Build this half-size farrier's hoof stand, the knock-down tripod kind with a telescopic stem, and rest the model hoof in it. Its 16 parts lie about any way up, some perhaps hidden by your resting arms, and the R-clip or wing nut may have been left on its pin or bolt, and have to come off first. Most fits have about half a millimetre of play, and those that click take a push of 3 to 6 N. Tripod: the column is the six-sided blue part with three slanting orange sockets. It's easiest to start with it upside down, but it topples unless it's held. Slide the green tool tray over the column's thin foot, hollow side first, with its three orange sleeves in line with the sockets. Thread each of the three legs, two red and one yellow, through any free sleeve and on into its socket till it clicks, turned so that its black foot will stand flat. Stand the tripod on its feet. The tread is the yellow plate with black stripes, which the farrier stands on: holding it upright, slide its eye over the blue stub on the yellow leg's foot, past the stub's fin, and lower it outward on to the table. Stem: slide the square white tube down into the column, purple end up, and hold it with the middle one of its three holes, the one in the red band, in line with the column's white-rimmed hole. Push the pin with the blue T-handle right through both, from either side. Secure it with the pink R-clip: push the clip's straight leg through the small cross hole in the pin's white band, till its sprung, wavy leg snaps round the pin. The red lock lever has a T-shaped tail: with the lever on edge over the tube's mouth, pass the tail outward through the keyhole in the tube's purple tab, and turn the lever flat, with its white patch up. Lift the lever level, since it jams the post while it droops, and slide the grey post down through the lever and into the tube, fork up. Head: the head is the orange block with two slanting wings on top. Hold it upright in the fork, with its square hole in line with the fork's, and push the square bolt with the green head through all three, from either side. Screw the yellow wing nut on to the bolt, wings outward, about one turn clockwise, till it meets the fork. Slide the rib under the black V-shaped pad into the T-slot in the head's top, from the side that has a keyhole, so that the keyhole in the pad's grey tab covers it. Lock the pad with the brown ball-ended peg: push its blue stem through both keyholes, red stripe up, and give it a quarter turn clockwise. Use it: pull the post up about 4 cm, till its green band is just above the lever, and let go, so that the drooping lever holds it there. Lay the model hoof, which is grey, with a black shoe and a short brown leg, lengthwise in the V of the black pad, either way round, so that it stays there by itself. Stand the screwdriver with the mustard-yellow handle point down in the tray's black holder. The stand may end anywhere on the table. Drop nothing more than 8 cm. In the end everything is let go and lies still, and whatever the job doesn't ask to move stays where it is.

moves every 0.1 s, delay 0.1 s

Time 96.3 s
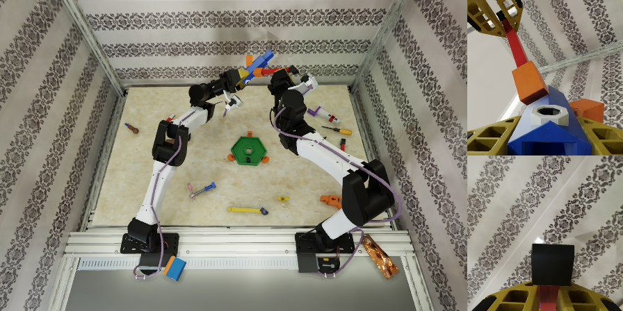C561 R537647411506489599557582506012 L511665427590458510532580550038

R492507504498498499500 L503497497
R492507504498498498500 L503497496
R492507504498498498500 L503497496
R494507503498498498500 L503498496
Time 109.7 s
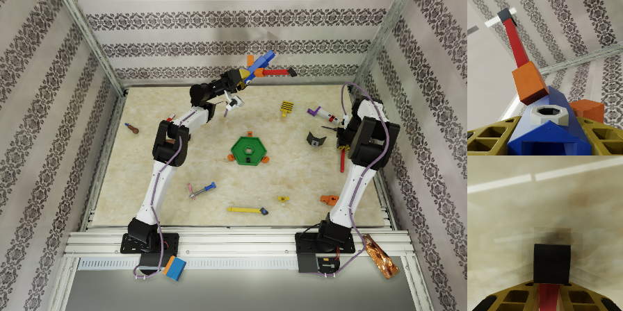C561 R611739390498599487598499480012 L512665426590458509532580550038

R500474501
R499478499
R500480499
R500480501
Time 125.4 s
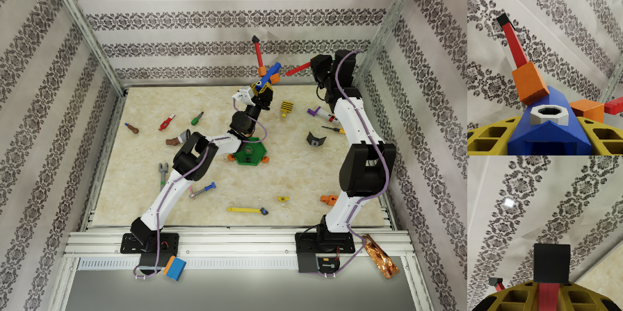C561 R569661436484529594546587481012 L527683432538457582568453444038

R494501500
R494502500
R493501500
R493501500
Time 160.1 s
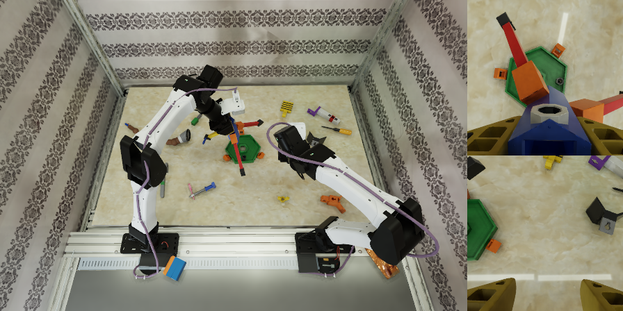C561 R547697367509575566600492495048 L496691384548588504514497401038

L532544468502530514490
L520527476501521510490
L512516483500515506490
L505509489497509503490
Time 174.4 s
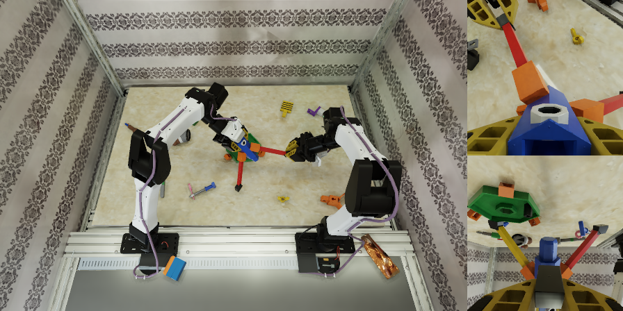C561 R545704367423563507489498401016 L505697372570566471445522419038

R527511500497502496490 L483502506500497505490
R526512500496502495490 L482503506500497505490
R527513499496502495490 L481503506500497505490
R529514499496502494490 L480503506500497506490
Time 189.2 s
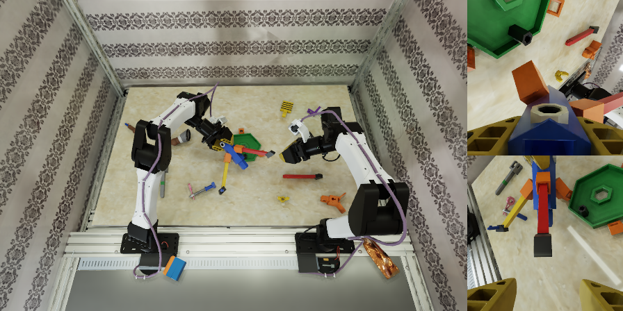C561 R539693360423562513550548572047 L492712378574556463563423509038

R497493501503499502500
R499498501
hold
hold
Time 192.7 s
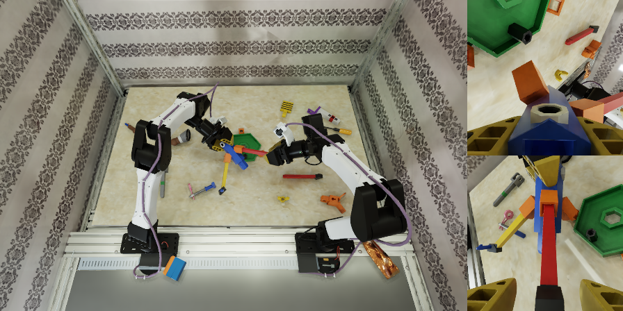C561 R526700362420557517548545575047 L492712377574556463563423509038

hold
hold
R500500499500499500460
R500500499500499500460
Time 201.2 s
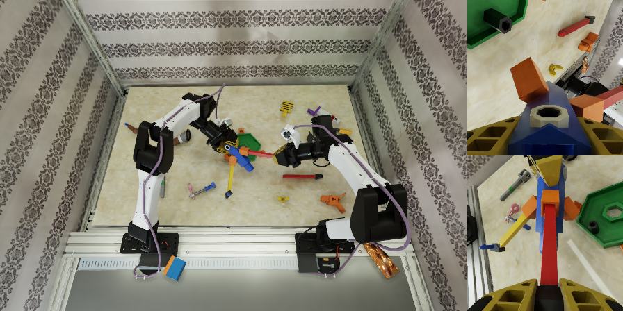C561 R531699359418555515544545577016 L497710373573555460562422508038

R510500499496506495490 L493505505501500502490
R514499497497505496490 L491506507501499503490
R519497496497505496490 L489508508501499503490
R521496494497505496490 L486509509502499504490
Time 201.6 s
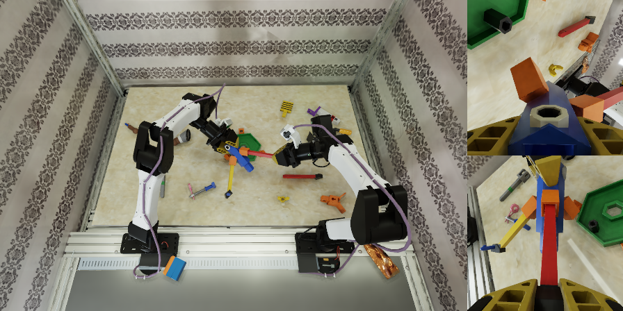C561 R532698359418556515545546577016 L497710373573554460562422508038

R522496494497505496490 L482511512502498505490
R519496495497505495490 L478513515503498506490
R518496497496506495490 L474515518504497507490
R516496498497506495490 L470517520505497508490
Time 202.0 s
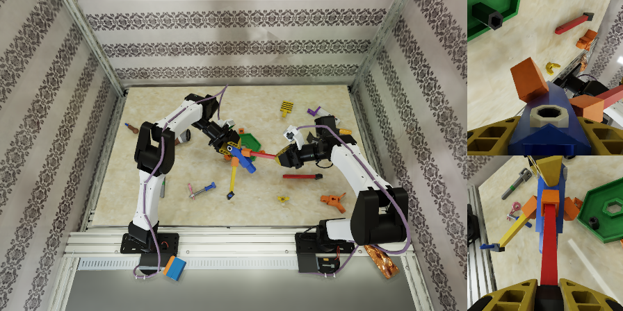C561 R534698358418555514544546577016 L499710372573554458562422509038

R516497498497506495490 L467518521505496508490
R516497498497506495490 L465520523505496509490
R516497498497506495490 L463521524506496510490
R516497498497506495490 L461523526506496511490
R516497498497506495490 L459524527506495511490
R516497498497506495490 L457526528507495512490
R516497498497506495490 L455527530507495513490
R516497498497506495490 L455527529507495513490
R516497498497506495490 L453528531507495513490
R516497498497506495490 L451529532507494513490
R516497498497506495490 L451529532507494514490
R516497498497506495490 L450530533507494514490
R516497498496506495490 L450530533508494514490
R516497498497506495490 L450530533507494514490
R516497498497506495490 L450530533507494514490
R515497498497506495490 L450530533507494514490
R515497498496506495490 L450530533507494514490
R516497498497506495490 L450530533507494514490
R516497498497506495490 L450530533507494514490
R516497498497506495490 L450530533507494514490
R516497498497506495490 L450530533507494514490
R515497498497506495490 L450530533507494514490
R516497498496506495490 L450530533507494514490
R516497498496506495490 L450530533507494514490
R516497498497506495490 L450530533507494514490
R515497498496506495490 L450530532507494514490
R515497498496506495490 L450530532507494514490
R500500500500500500490 L500500500500500500490
hold
L497502502
L496502503
L496502503
L496502503
R500500500 L496502503
L497502503
L497502503
L497502503
L497502502
L497502502
L497502502
L497502502
L497502502
L497502502
L497502502
L497502502
L497502502
L497502502
L497502502
L497502502
L498501502
L500500500
L500500499500500500490
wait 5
R501495500 L497498501500500502490
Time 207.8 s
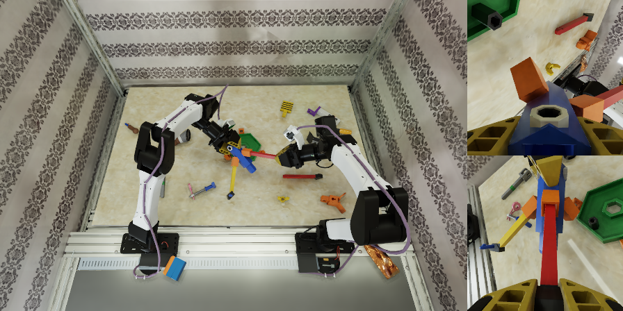C561 R534698358418555515544545577016 L499710372573554459562422508038

R502491499 L494496502500499503490
R503486499499501499490 L491494504500499505490
R504482499 L489491506501499506490
R505478499498502498490 L486490507501498508490
R505478498498502498490 L482492508501498509490
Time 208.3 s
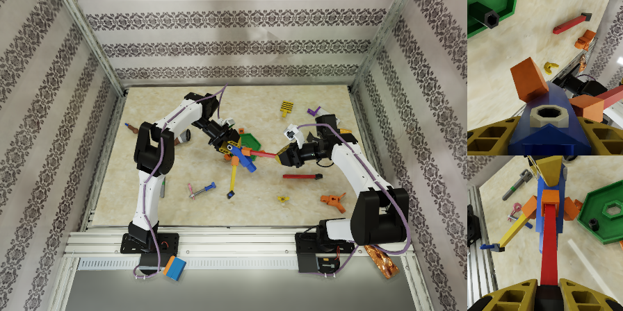C561 R534696358418555515544545577016 L499708372574554459562422508038

R506478496498503498490 L479495509501498511490
R507479496497503497490 L476498510501498512490
R507482496496503497490 L475504510501498513490
R508485497495503497490 L474511510501497513490
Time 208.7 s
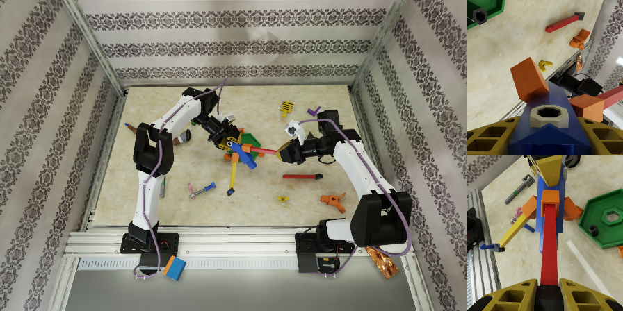C561 R534691358418555515544544578016 L499702373574555460562422508038

R508490497495504497490 L472517511501497514490
R509492497495504496490 L471520512500497515490
R509497496495504497490 L470523512500497515490
R509500494495504497490 L468524513501497516490
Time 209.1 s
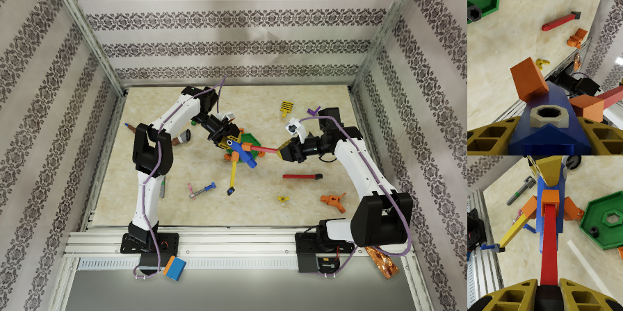C561 R534689358418555515544545578016 L499700373574554460562422508038

R510503492496504497490 L467526514501497517490
R510505491496504497490 L465527515501497518490
R510505491495504497490 L464528515501497518490
R511504492495505496490 L462529516501496519490
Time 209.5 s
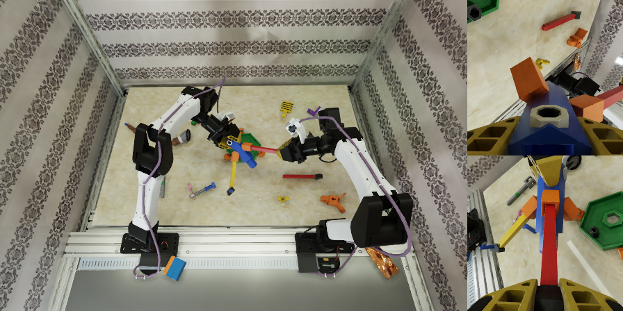C561 R534689358418555515544544578016 L499701373574554460562422508038

R511500494494505495490 L461530517502496519490
R512498495494505495490 L460531517502496520490
R512497495494505495490 L460531518502496520490
R512498494493505495490 L458532518502496521490
R513500493493505495490 L456533519502496521490
R512499493493505495490 L456533519502496521490
R512499493493505495490 L457533519502496521490
R512499493493505495490 L457533519502496521490
R512499493493505495490 L457533519502496521490
R512499493493505495490 L457533519502496521490
R512499493493505496490 L457533519502496521490
R512499493493505496490 L457533519502496521490
R512499493493505495490 L457533519502496521490
R513500493493505495490 L457533519502496521490
R513500493493505495490 L457533519502496521490
R512499493493505495490 L457533519502496521490
R512499493494505495490 L457533519502496521490
R512499493493505495490 L457533519502496521490
R500500500500500500490 L500500500500500500490
hold
R497499500 L507497496499501497490
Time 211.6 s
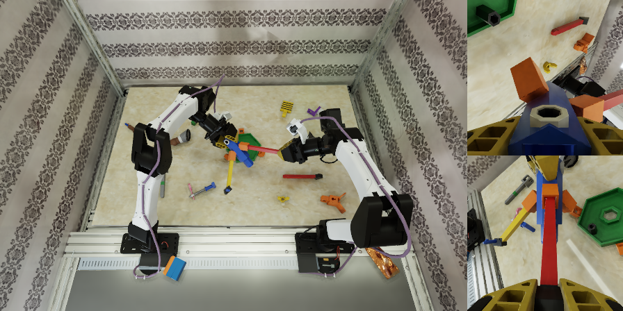C561 R535690358419556516546545577016 L495702375572558463565424508038

R496499498 L512496491499503497490
R495499498 L513496491499503497490
R495499498 L513496491499503497490
R496499498 L513496491499503497490
R500499500500500500490 L513496491499503497490
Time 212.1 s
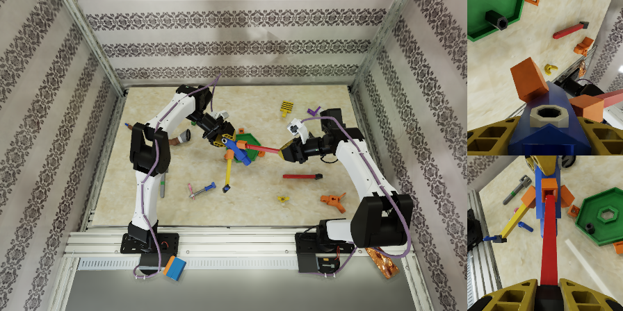C561 R535690358419556517547544576016 L494702376573558463565424509038

R502500501 L511496492499503497490
R502500502 L507496495498502497490
L504496496498501498490
R501500502 L502497498
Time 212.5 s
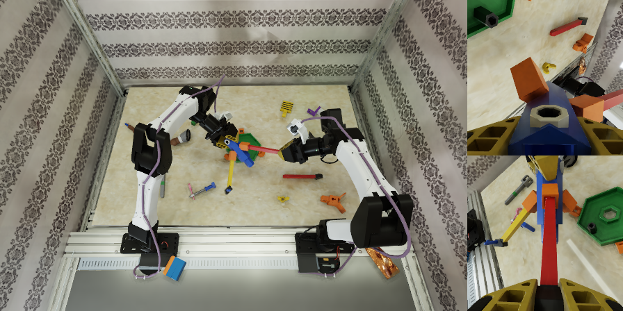C561 R535690358419556516546545576016 L497702374573557462564424507038

R501501502 L501498499
R501501502 L500498499
R501501502 L500498499
R501501502 L500498499
R501501502 L500498499
R501501502 L500498499
R501501502 L500498499
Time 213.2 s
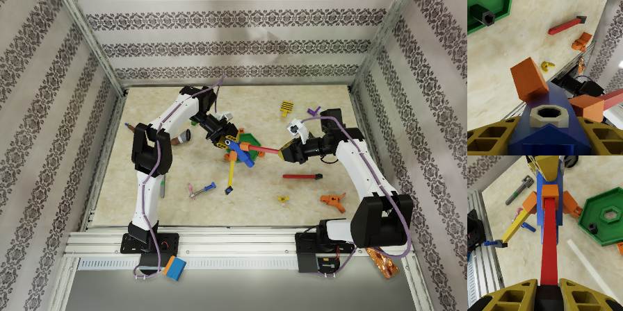C561 R535689358418556516546546576016 L497702374573557462564423508038

R501501502
R501501502
R501501503
R501501503
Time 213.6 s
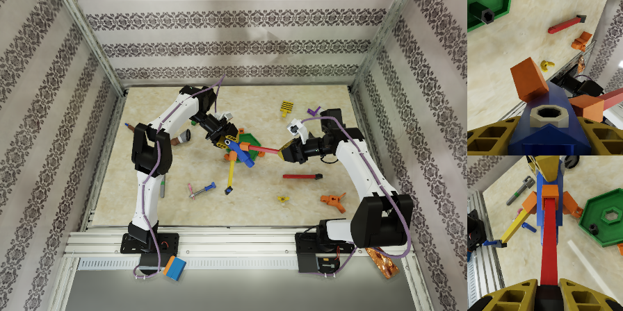C561 R535689358418555516545546577016 L497701374573557461564423508038

R501501502 L497501503500499500490
R501501502 L491503508500497501490
R501501502 L488504510501497502490
R501501502 L489504508501497502490
R501501502 L490504507501497502490
R501501501 L490505507500497502490
R501501501 L491505507501498502490
R501501501 L491505507501498503490
L491505507501498503490
R501501501 L491505506501498503490
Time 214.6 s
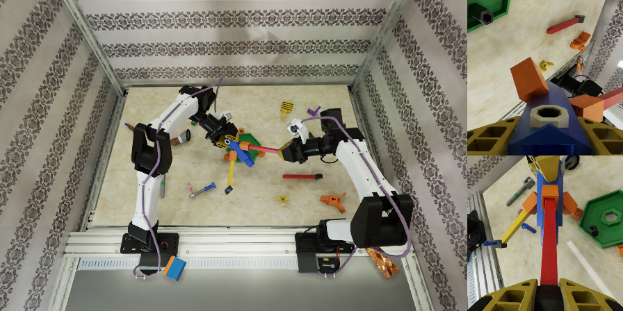C561 R535689358418555516545545577016 L497701374573556462563423508038

R501502500 L492505505501498503490
R501502499 L494505504501499503490
R501503498 L497505502
R501503498 L498505501
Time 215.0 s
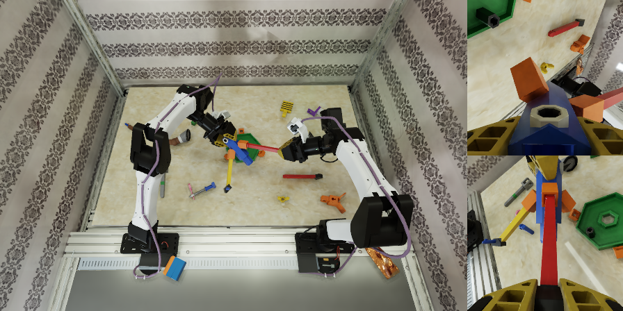C561 R535689359419555517546543578016 L495701376574557463564423509038

R500501498 L500504499
R499501498 L501503499
R499500498 L502503498
R500500498 L502502498
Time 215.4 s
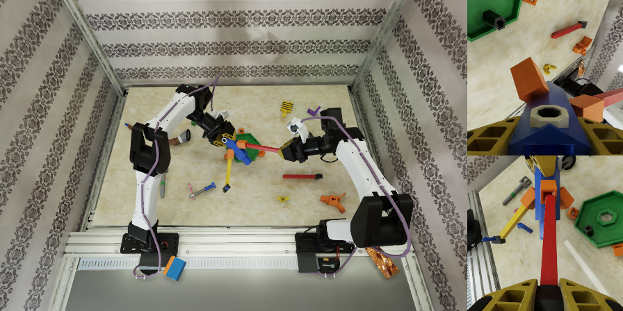C561 R535689359419556517547543577016 L494702376573558464565424509038

R499499498 L502501498
R498498498 L502501499
R496496498500499503490
R494492497501498505490
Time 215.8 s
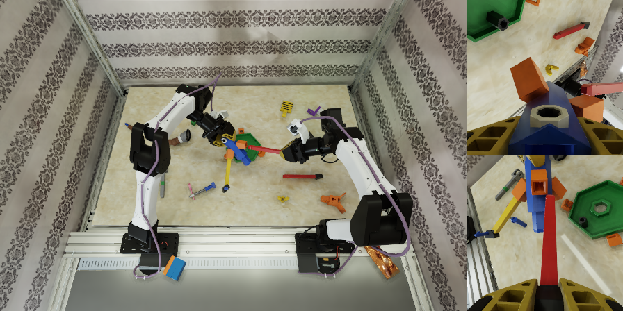C561 R537692359422560518550543575016 L494702376572559464565425508038

R494491497501498505490
R494492497501498505490
R498490495501498505490
R504490494501498504490
R514489494502500503490
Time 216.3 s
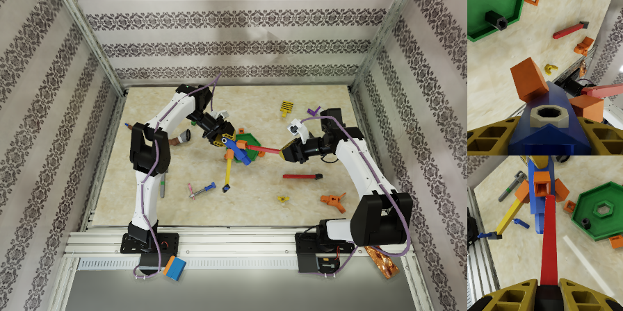C561 R537691359421559517549544575016 L494702376573558464565424508038

R523487495504501503490
R529486507510504503490
R531486518515506504490
R540486531522510504490
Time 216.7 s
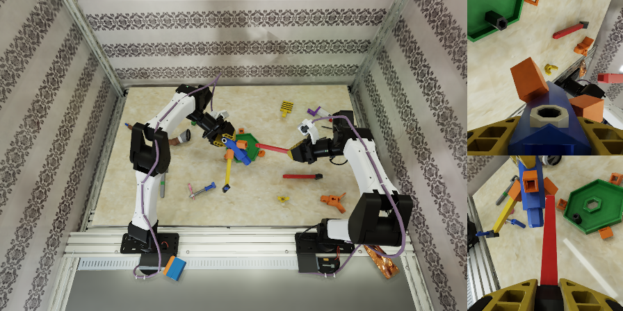C561 R545691360421557522553546571016 L494702376573558464565424509038

R548488540527513503490
R558490543531514501490
R562492541532514499490
R564497536531513497490
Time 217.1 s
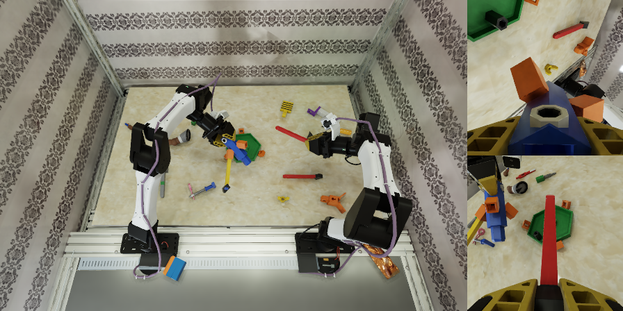C561 R562689370426548547565535567016 L494702376573558464565425509038

R564502531529512495490
R561515526523510492490
R559525524519508491490
R555537520514506490490
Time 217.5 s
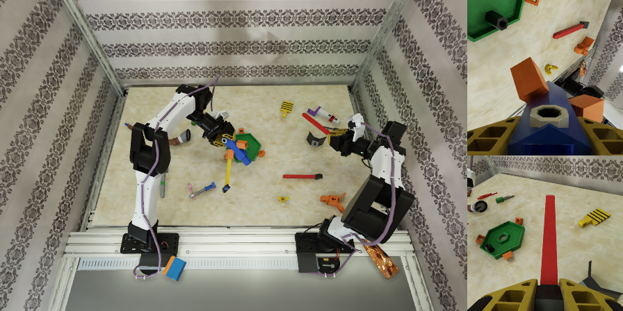C561 R583692378437538568578521560016 L494702376573558464565424509038

R553546515511505490490
R550550509509505489490
R549552504509505489490
R546554498508505488490
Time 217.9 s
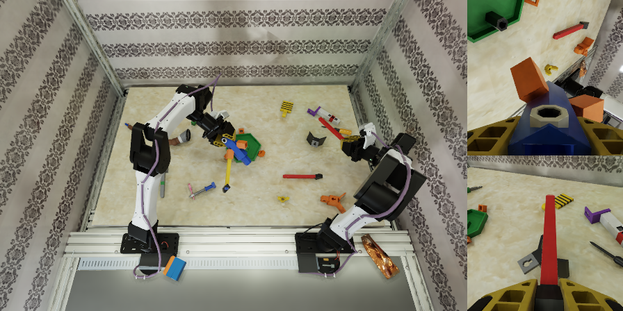C561 R600709381446538575584516552016 L494702376573558464565424508038

R544555495507505488490
R537552492507504489490
R531549492506503489490
R500500500500500500490
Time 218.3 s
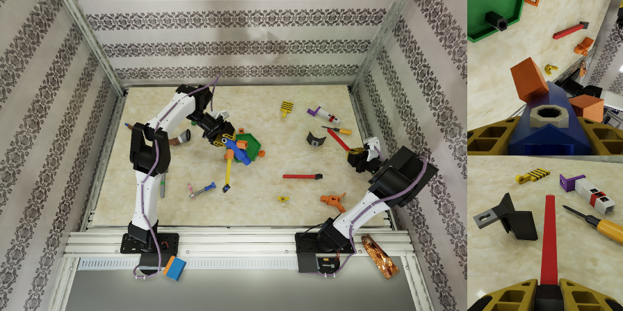C561 R610725379452540578587512548016 L494702376573558464565424508038

R500500500
R500487501
R500487501
R501488501
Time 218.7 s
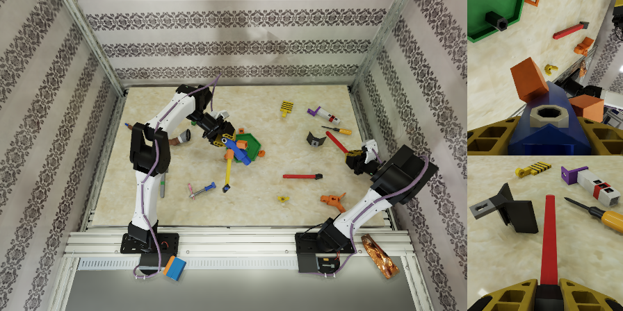C561 R610728378452540578587513548016 L494702376573558464565424508038

R500492500
R500494500
R500494500
R500497500
R500503500500499500490
